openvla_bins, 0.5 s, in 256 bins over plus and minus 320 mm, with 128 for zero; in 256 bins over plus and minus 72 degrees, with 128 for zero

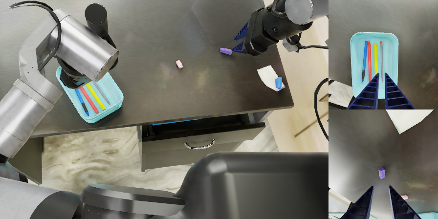R 199 -180 939, -32 15 93, -26 93 -24, 33. L -178 -84 840, -15 4 99, 81 -56 15, 13. Camera 1160, 6 -37 -93

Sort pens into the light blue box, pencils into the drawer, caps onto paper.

122 131 144 128 128 128 79 128 128 128 128 128 128 34
